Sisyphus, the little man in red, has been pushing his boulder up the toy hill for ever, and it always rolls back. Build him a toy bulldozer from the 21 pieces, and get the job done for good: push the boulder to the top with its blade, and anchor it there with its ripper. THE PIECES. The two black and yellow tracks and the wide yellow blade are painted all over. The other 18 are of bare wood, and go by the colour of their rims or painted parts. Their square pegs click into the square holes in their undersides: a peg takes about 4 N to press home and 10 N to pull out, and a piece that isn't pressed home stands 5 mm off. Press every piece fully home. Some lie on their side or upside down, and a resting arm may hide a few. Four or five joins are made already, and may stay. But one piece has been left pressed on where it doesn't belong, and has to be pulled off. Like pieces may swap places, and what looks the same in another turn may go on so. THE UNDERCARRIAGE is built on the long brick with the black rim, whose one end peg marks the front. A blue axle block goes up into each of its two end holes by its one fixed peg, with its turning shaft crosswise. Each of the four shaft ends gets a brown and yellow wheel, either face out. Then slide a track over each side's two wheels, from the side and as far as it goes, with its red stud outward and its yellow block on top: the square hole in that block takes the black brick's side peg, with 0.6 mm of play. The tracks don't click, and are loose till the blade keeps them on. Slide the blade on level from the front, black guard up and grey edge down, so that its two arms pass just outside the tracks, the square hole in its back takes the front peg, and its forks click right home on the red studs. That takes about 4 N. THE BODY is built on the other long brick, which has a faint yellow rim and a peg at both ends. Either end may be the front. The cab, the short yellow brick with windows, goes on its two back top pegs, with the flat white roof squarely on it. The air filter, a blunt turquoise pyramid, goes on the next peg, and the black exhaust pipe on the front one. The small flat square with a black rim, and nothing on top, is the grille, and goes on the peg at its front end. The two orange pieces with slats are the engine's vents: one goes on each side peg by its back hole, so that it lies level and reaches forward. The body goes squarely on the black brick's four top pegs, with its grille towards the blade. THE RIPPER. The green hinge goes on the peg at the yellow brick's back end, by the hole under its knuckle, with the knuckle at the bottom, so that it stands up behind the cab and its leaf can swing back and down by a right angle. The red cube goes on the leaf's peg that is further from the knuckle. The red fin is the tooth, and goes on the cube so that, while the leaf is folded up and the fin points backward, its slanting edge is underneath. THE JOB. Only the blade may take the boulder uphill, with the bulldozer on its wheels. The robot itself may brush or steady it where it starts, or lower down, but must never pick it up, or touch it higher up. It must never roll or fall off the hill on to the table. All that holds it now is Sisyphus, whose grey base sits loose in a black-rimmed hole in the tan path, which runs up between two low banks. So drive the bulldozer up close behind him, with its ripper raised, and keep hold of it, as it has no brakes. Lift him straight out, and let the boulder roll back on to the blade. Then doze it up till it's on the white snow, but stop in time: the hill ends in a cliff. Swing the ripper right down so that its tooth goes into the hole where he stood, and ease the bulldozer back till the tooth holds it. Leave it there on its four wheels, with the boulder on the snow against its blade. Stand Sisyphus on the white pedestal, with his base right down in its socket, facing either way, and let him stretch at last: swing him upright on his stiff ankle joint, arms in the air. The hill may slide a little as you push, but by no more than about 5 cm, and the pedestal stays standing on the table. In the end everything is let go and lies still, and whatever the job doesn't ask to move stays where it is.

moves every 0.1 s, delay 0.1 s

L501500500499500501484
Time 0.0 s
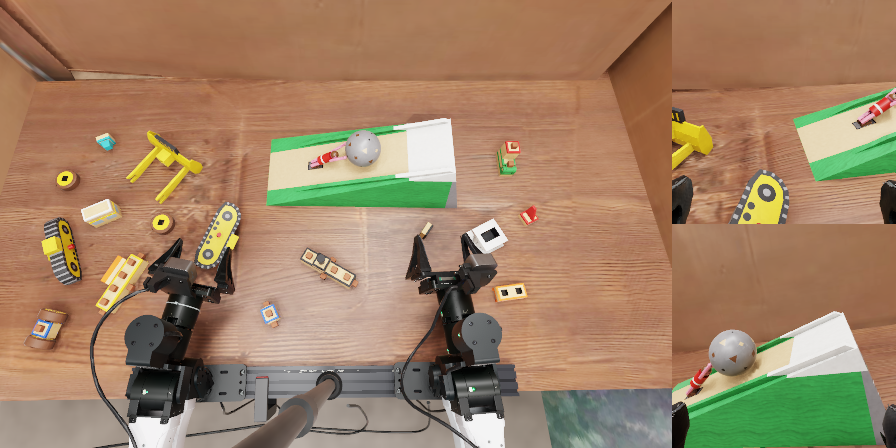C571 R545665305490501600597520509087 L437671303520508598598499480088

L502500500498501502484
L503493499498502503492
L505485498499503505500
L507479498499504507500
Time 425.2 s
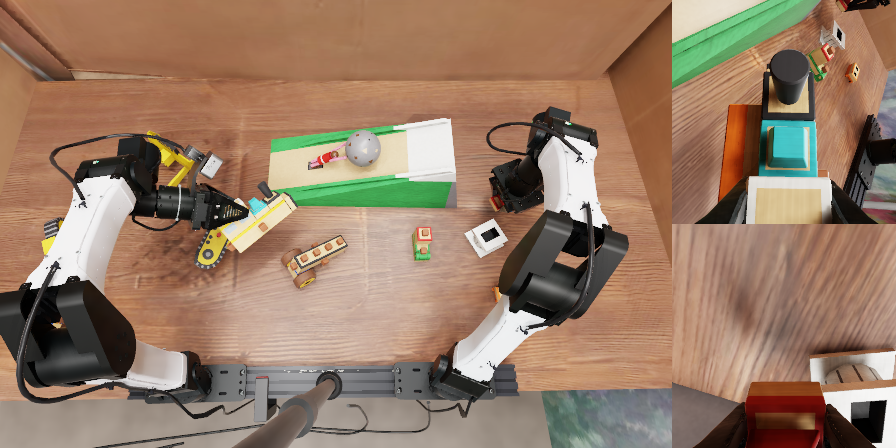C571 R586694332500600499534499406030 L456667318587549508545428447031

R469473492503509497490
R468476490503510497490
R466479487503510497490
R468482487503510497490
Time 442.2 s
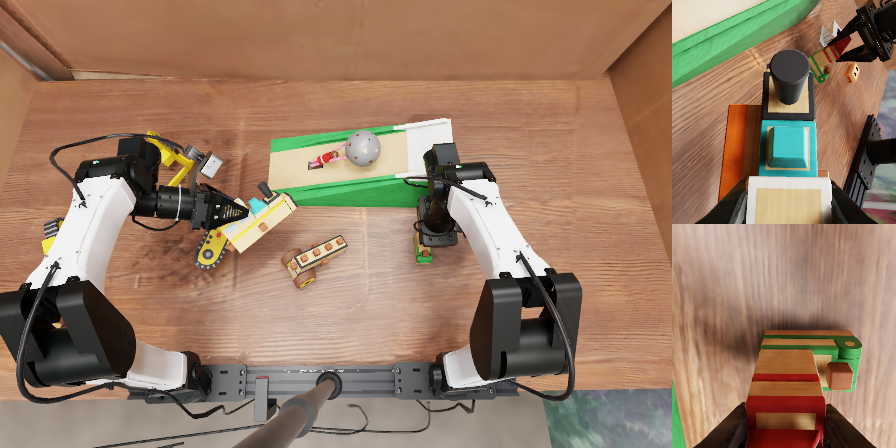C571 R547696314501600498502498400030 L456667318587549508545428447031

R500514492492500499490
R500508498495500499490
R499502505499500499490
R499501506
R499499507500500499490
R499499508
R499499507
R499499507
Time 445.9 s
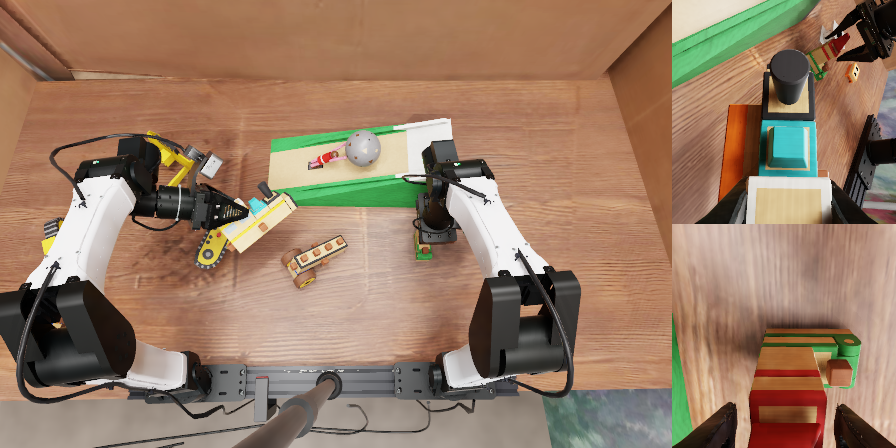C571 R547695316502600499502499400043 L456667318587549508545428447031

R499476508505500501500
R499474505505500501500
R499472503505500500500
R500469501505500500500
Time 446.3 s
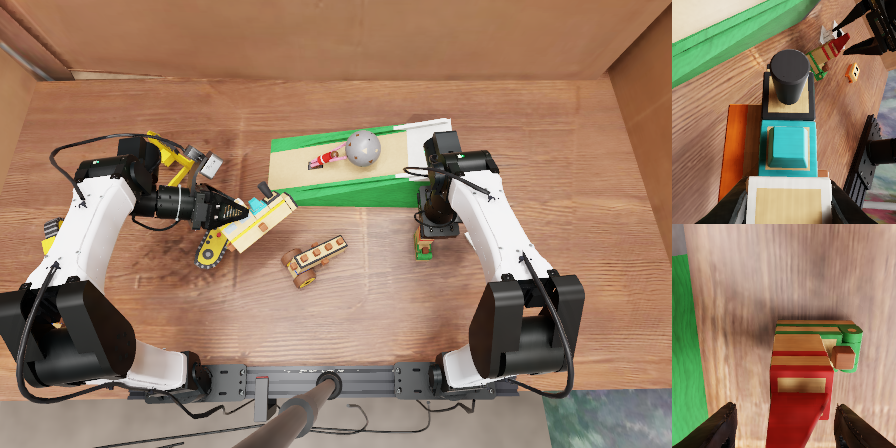C571 R546690317502600500502500400043 L456667318587549508545428447031

R501466501505500499500
R503467500504500497500
R504468498504501495500
R507467495504501493500
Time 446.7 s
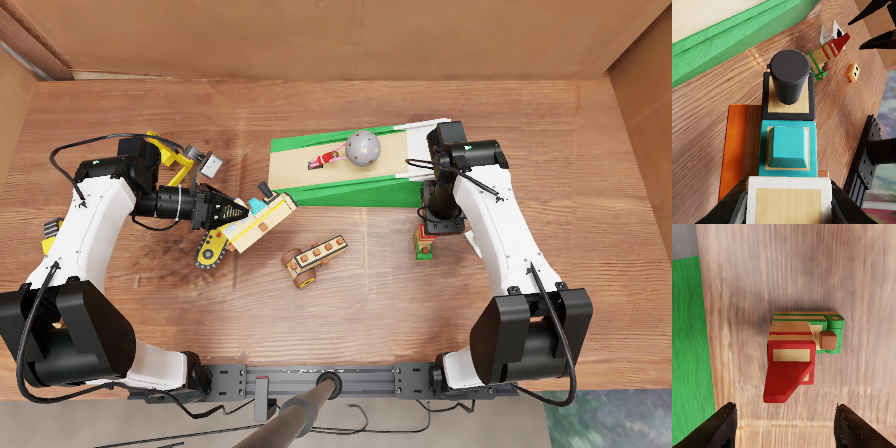C571 R547682316504600499502499400043 L456667318587549508545428447031

R510464492503501491500
R516469485503501486500
R521476479502501482500
R525492474502501478528
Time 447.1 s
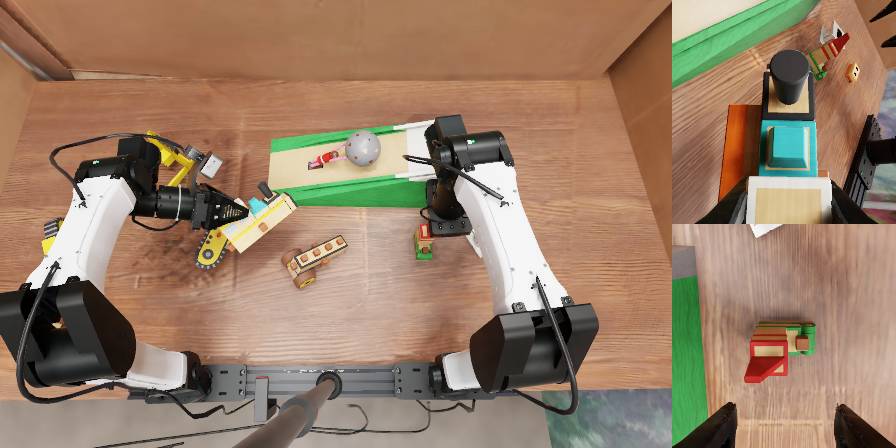C571 R549673312514599497502496400043 L456667318587549508545428447031

R529506472501502476528
R531516469500501475514
R533517471501501474500
R532512474503500474500
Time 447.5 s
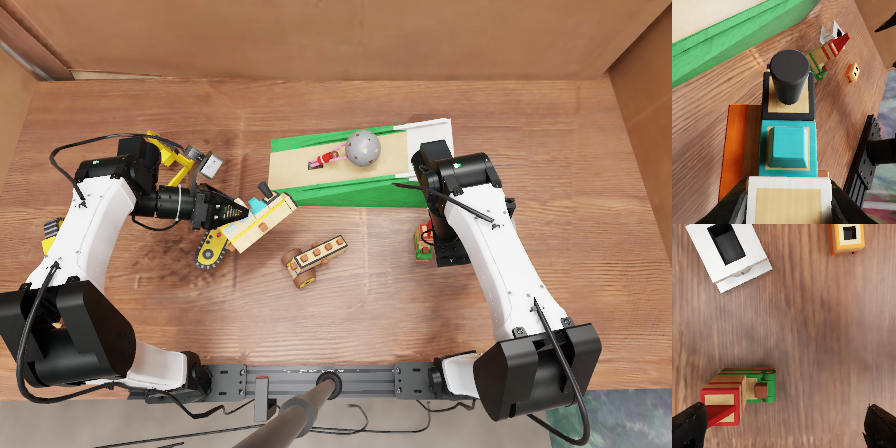C571 R556675302536593494501493400071 L456667318587549508545428447031

R533509475505499474500
R532507477506498475500
R532506477507497475500
R531505479507496475500
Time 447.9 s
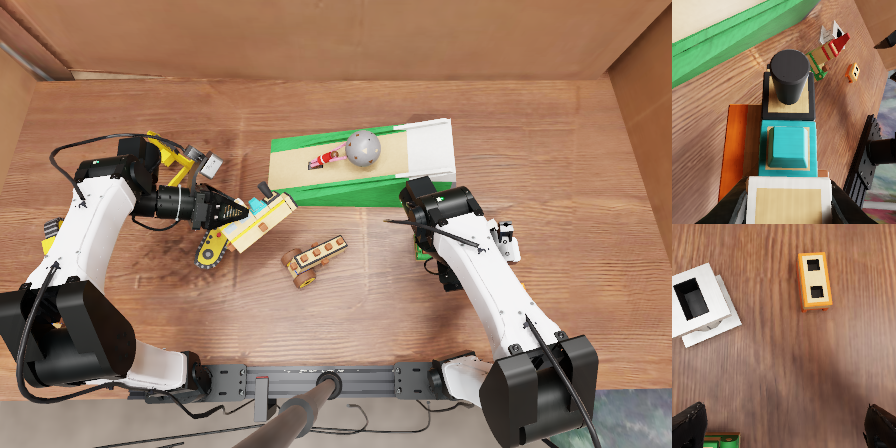C571 R564680293557582496502493400071 L456667318587549508545428447031

R530506480508495475500
R526516486508495478500
R521527491507496481500
R517528493505497484500
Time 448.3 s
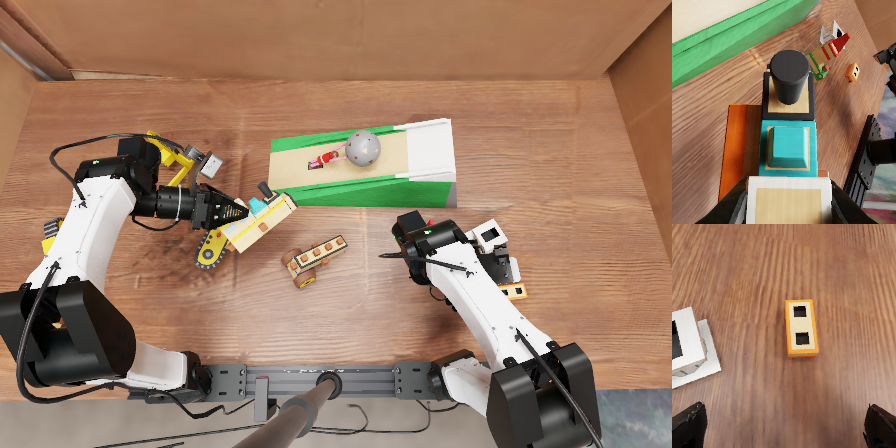C571 R571685288574567504507499400071 L456667318587549508545428447031

R516528490502497486500
R515525489501497488500
R514522488500497489500
R511516489500498492500
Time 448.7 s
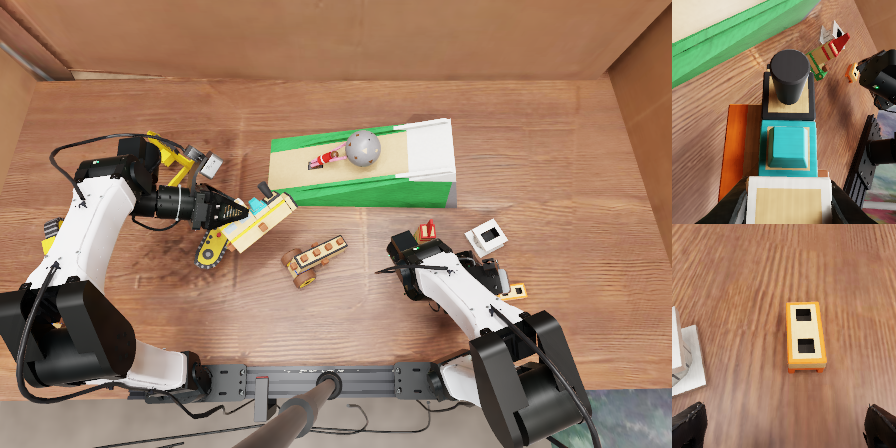C571 R574696287581558509510501400071 L456667318587549508545428447031

R511512490500498493500
R512510492501498495500
R512509491499498495500
R512508490498499495500
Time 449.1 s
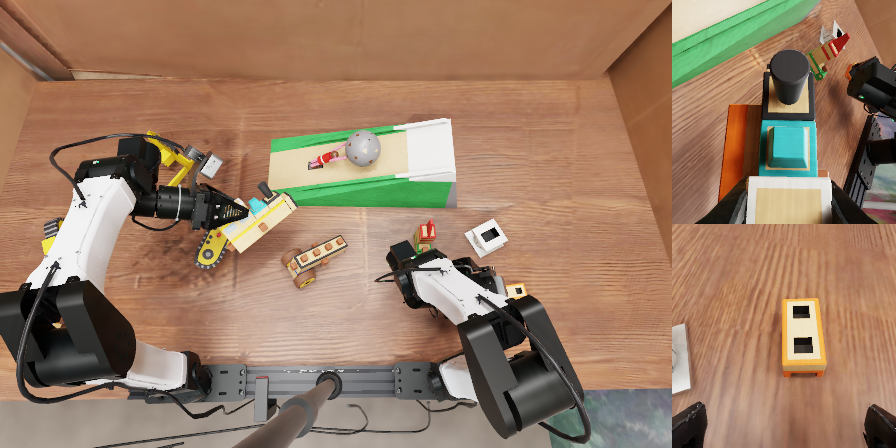C571 R576700286583555512512504401071 L456667318587549508545428447031

R512507490497499495500
R513507490497499495500
R514506490497499496500
R514505490496499496500
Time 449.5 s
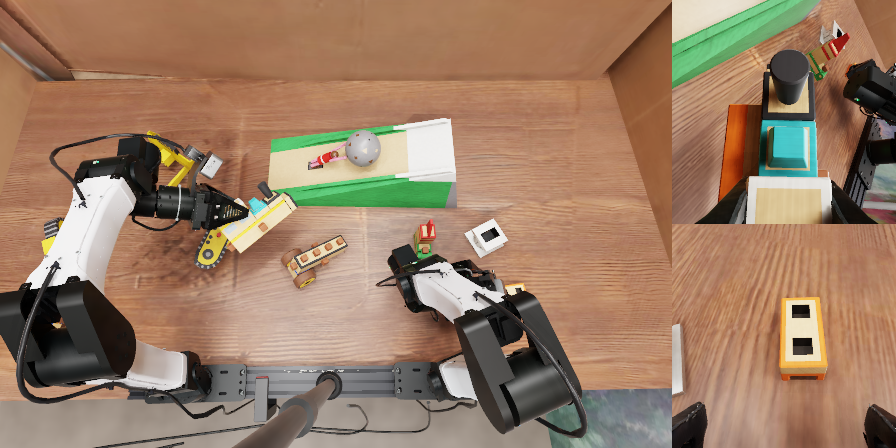C571 R577702285584553514513505401071 L456667318587549508545428447031

R511503491496500496500
R509501492496500497500
R507501492497500497500
R507501492497500497500
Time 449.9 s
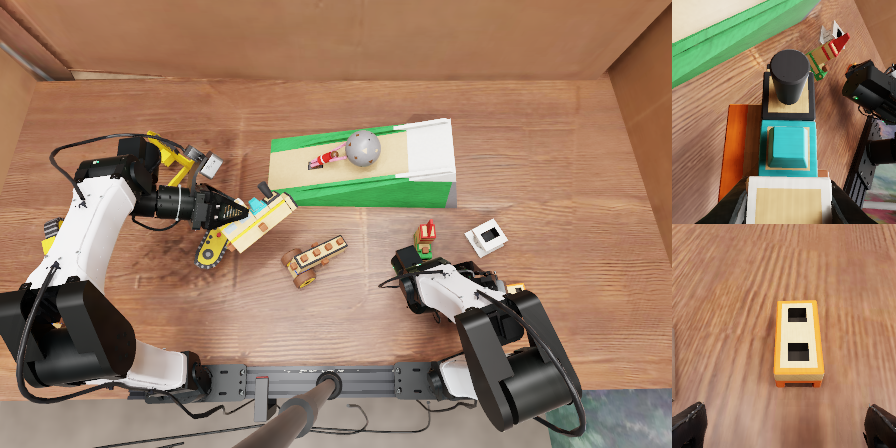C571 R578703285584552513513504401071 L456667318587549508545428447031

R507501493498500498500
R506501493498500498500
R506501492497500498500
R506501492498500498500
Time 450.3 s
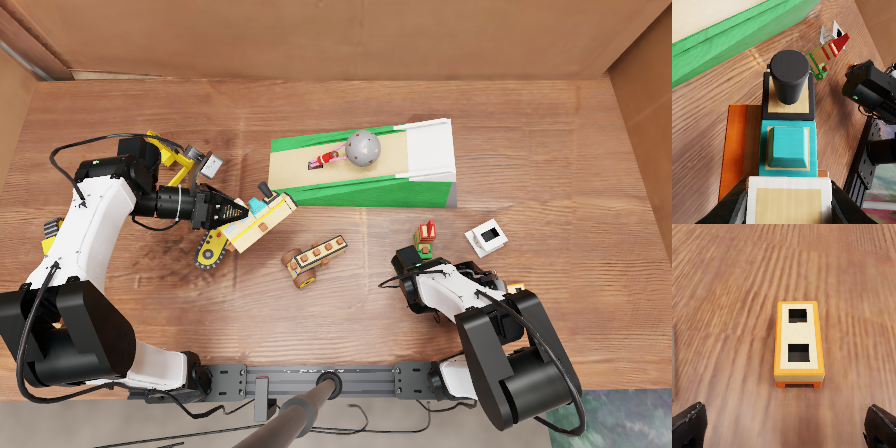C571 R579703285585552513513503401071 L456667318587549508545428447031

R506501492498500498500
R506501492498500498500
R506501492498500498500
R506501492498500498500
R505500494
R504499497
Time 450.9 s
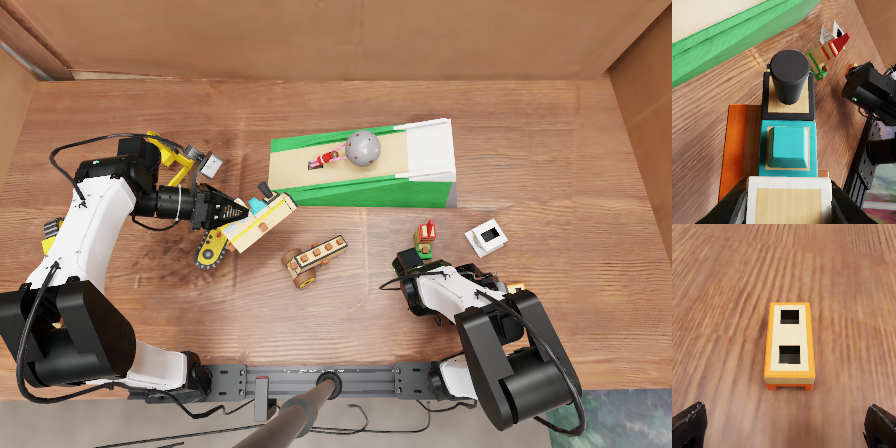C571 R579704283585551512513501401071 L456667318587549508545428447031

R502499500
hold
hold
hold
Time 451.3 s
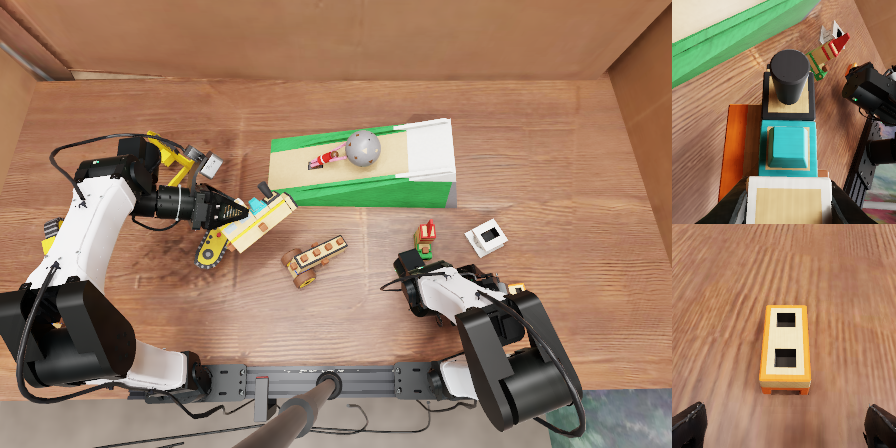C571 R580704283585551512514501401071 L456667318587549508545428447031

R503500501
R505500502502500500500
R509501503502500500500
R511502502
R515506501497499498500
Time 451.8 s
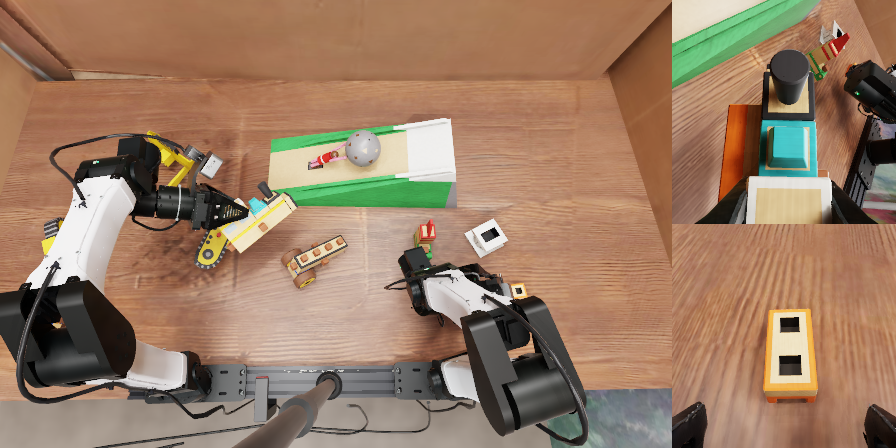C571 R582704284585551513512505401071 L456667318587549508545428447031

R516509499495498497500
R513508497492498497500
R511507496491497497500
R510507497492498498500
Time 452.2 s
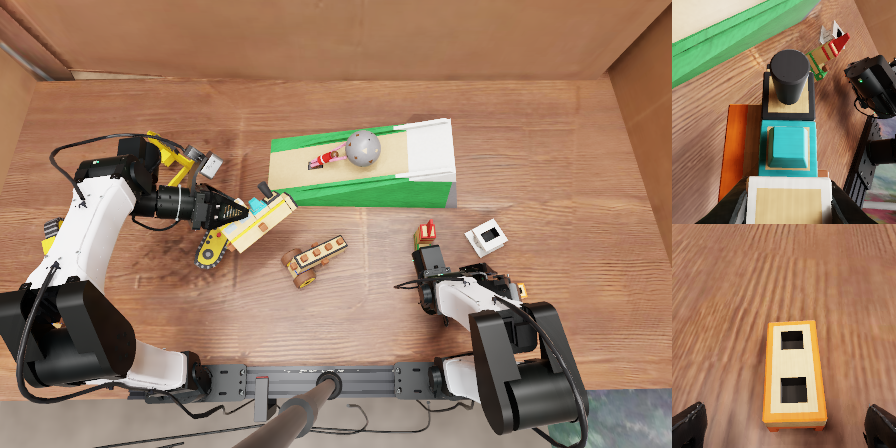C571 R586706285586550513511507401071 L456667318587549508545428447031

R510507496492498498500
R507506496493498499500
R506506496493498499500
R506506497495498499500
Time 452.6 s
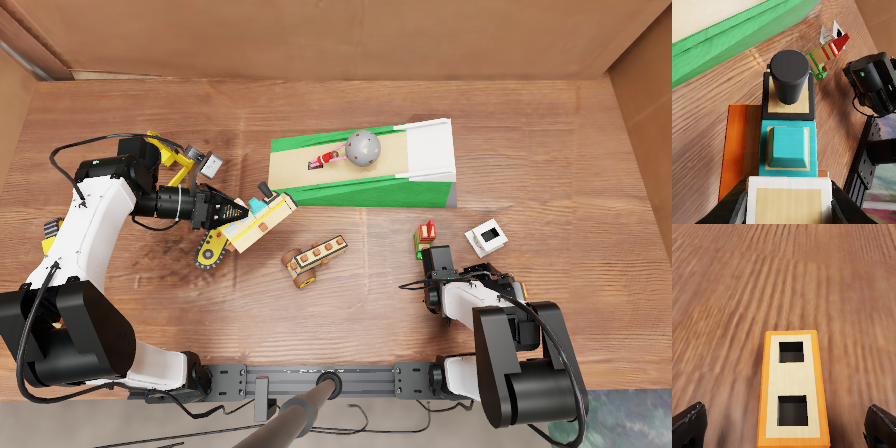C571 R589708285586549513512505401071 L456667318587549508545428447031

R507507498495499500500
R507507497494499500500
R504507497494499500500
R501506496495498500500
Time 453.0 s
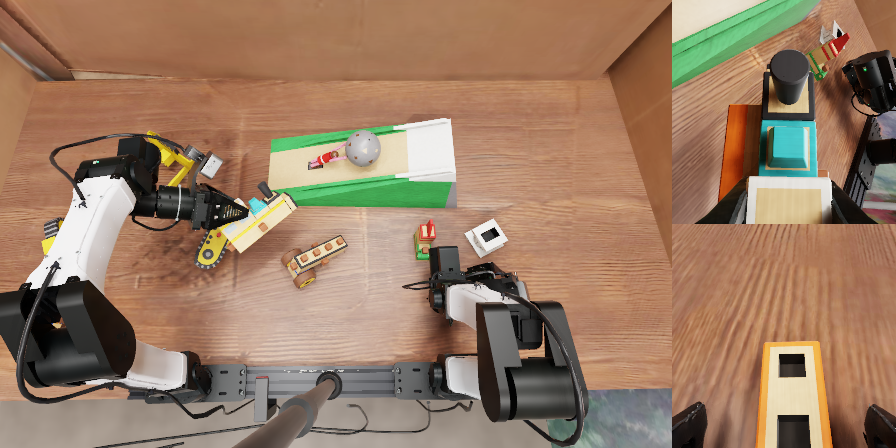C571 R592709286587549512512504401071 L456667318587549508545428447031

R500505497496499501500
R500504497497499501500
R500503498
R499503499
